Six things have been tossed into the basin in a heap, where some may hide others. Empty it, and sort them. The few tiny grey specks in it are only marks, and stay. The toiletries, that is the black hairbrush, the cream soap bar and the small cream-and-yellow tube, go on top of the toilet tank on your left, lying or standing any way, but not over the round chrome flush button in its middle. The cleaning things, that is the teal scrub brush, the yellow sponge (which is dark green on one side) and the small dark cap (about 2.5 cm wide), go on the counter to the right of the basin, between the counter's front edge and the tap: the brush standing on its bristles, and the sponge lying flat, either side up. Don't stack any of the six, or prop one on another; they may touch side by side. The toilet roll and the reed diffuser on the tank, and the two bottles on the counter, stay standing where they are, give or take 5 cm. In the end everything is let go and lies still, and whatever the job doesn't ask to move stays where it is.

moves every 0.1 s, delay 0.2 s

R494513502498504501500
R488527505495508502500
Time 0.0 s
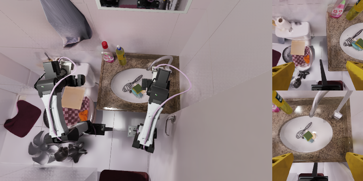C575 R527697314501588548599504491095 L410698322502588547600500497095

R480546508492515503500
R476555511491521503500
R475562515491528502500
R475565518492532501500
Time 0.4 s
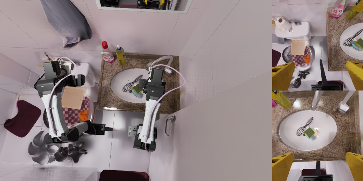C575 R520711315501593537599506484095 L410698322502588547600500497095

R476569522492535500500
R476572523493536499500
R478572525494537498500
R478571527494537497500
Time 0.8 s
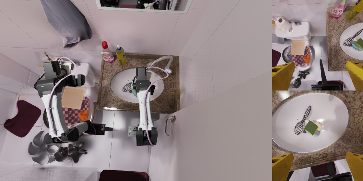C575 R511732319507597523593502463095 L410698322502588547600500497095

R481570529494537496500
R483569528494535495500
R489556525497529495500
R493545523500523495500
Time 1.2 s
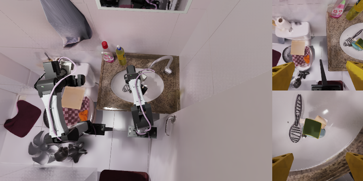C575 R503758326515599506577492436095 L410698322502588547600500497095

R499529515502516495500
R503521510503510496500
R504511505502505496500
R504505502501503496500
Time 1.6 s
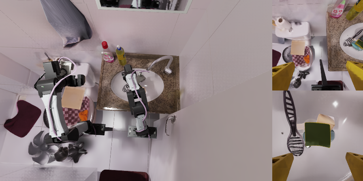C575 R500774332517598499561489421095 L410698322502588547600500497095

R505504497499502496500
R505504495497502496500
R505504494497501496500
R505504493497501496500
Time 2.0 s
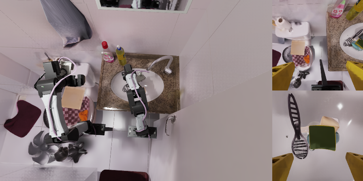C575 R500774334517598503560492420095 L410698322502588547600500497095

R505503494497501496500
R504502494497501497500
R502501494497500498500
R501500496
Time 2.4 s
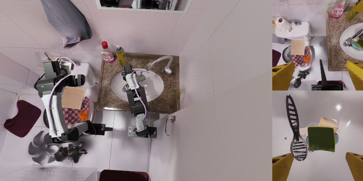C575 R501775334520598502558489419095 L410698322502588547600500497095

R500499498
hold
hold
hold
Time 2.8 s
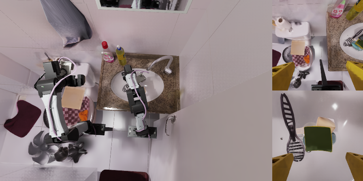C575 R501776332521598500558487420095 L410698322502588547600500497095

hold
R501512501
R504524501
R506536501
R509541501
R508535505503499501500
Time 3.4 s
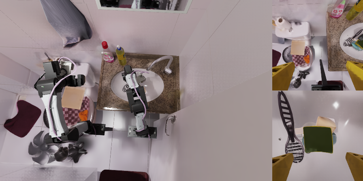C575 R502779332521598499558486420095 L410698322502588547600500497095

R508527509504499501500
R506519511505499502500
R505515510504499501500
R505512507503500501500
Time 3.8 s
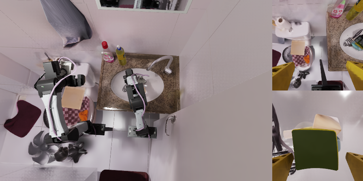C575 R503790330521598497558485420095 L410698322502588547600500497095

R505510504
R504507503
R504505502
R504504502
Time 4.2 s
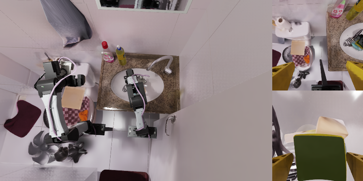C575 R504793332521598499558487420095 L410698322502588547600500497095

R504504502
R504504501
R503503500
R501502500500499500460
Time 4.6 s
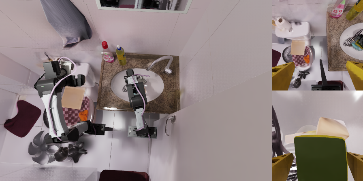C575 R504793332521598500558488419095 L410698322502588547600500497095

R500501501500499500460
R500500501500499500460
R499500500500500500460
R500500500500500500460
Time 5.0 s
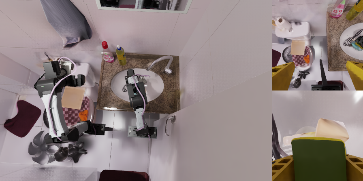C575 R505794332521598500558487420065 L410698322502588547600500497095

R499500500500500500460
R500491500
R500482500
R500465500
R500448499
R514437491503506498490
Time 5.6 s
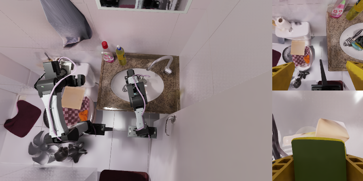C575 R505793332521598499559487420065 L410698322502588547600500497095

R528433482506512496490
R545444468506519493490
R555457457505524490490
R552468458504523490490
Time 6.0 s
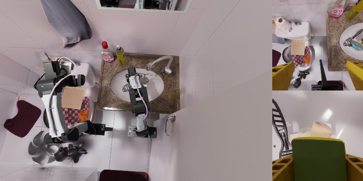C575 R509778330522598502554490417065 L410698322502588547600500497095

R546473464505521490490
R536476475506516492490
R529479482506513493490
R518484490505509495490
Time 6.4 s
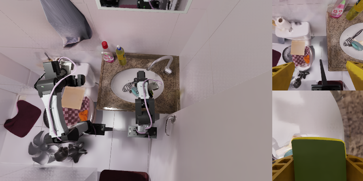C575 R527769317531595499532489406065 L410698322502588547600500497095

R509488494503505496490
R504490497503503497490
R502491497502502498490
R502491497502502498490
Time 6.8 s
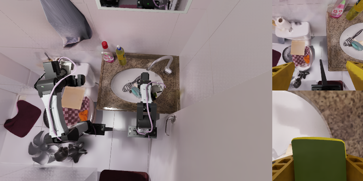C575 R531767315534594499526490404065 L410698322502588547600500497095

R502491498502502498490
R501492498502502499490
R501495498
R500498498
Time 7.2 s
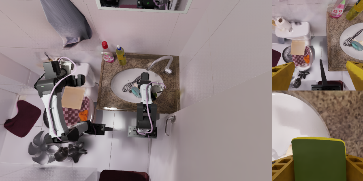C575 R531766315535594500525491404065 L410698322502588547600500497095

hold
hold
hold
hold
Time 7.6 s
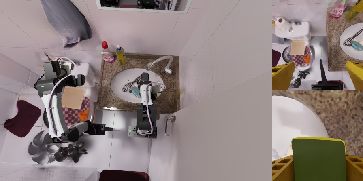C575 R532765314535594500523491403064 L410698322502588547600500497095

hold
R511496495502504498490 L510509503499503501495
R522492489503508497490 L520519506498506501495
R539485480506514494490 L535532510498510502492
R550479476508517492490 L543537514499511502494
R558478472509519490490 L549540518500512502492
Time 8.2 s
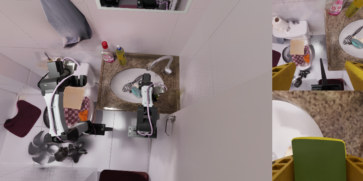C575 R537763310537593499516493402064 L416705323504590542599500490088

R561479472510519489490 L551541523502512502495
R548499483508512491490 L552544526502512502492
R534519494505505494490 L554548528501513502494
R520528505503499497490 L555549529501513501492
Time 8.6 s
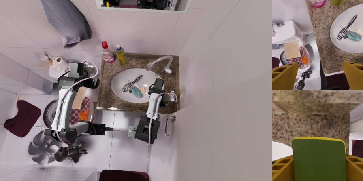C575 R556757298545589497490501401064 L434720326510593537596501471078

R514528511503497498490 L556548529502514500495
R512521514503497498490 L557548528503514500492
R510516514503497498490 L559548527503515499494
R508512512503497498490 L560548526503515499492
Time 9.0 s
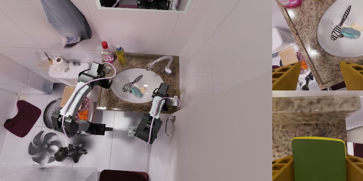C575 R559765297546589496489501401064 L449736331513594531590502456070

R507510509503498499490 L560549526502516498495
R506507507 L561548525502517498492
R505505507 L564545527503519497494
R503505507 L565539528505519495493
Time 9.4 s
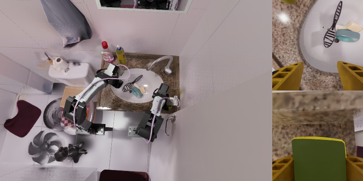C575 R561768298547588498489503401064 L469758337516596525581502441059

R502505506 L563538526504518495495
R502505506 L552534521504515495500
R501505505 L543531518503512496500
R501504505500498500516 L529523512502508496500
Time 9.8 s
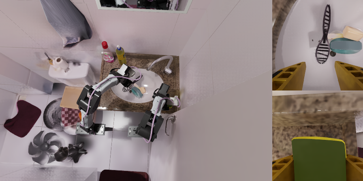C575 R561768299548588499490504401064 L486773345521595523570502428052

R501502504500499500516 L522516511502506497500
R500496503500499500514 L514508507501504497500
R500489502 L512502505501503497500
R501479502 L510500502501503497500
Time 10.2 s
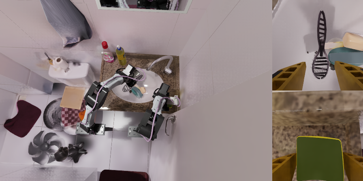C575 R562769299548588499491503400078 L491780347523595522566502425052

R501470503 L509500502500503498500
R502456505502499500500 L508500501500503498500
R500447504501498501500 L507500500500503498500
R492452505496487504500 L506502499
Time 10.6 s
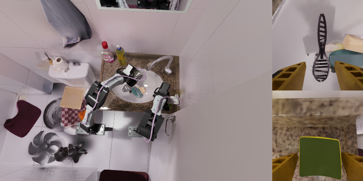C575 R562765300548588499492503400078 L492780348524594523566502425052

R483462506491477508500 L504502499
R476477505487468511500 L502502500
R473484507486462512500
R473487509488459512500
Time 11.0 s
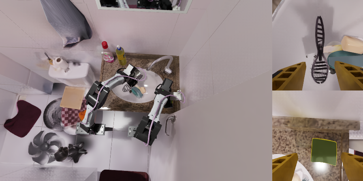C575 R561751304545589503507500400078 L494781348526594522564500423052

R476487512491457512500
R479486514493456511500
R481485515495456510500
R484485515497455509495
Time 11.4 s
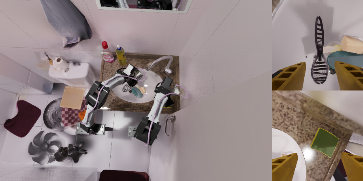C575 R556750306534594506540491409078 L494780348526594522564500423052

R486486514498455509495
R489487514499455509495
R489487514500454508500
R490489515502454508500
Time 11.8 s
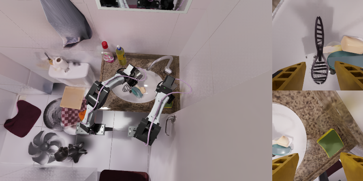C575 R552746309520597514578493438074 L494780348527594522564500423052

R489490514503453507500
R490489514505454506500
R490488515506455506500
R491488514507460505500
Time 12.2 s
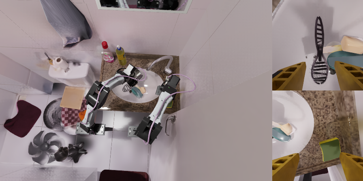C575 R552744312507598520597498475073 L494780348527594522564500423052

R491489512507465505500
R490491509507473504500
R490491508506479504500
R491492506505486504500
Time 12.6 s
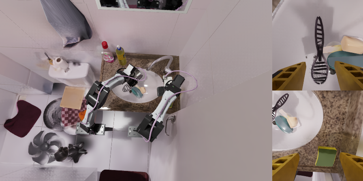C575 R552743314498597525600500505073 L494780348527594522564500423052

R492492506504491504500
R493493504503495504500
R493493504502497504500
R494493504502498504500
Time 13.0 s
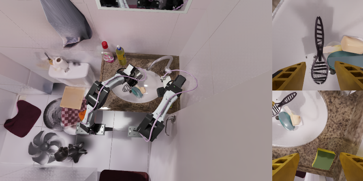C575 R551743315495596527598500519073 L494780348527594522564500423052

R494493504502499504500
R494494503502499504500
R495497501501500503500
R497499500
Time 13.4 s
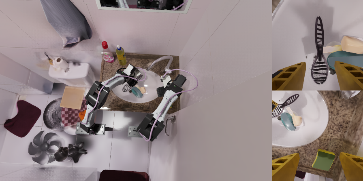C575 R550741316492596528598502520073 L494780348527594522564500423052

hold
hold
hold
hold
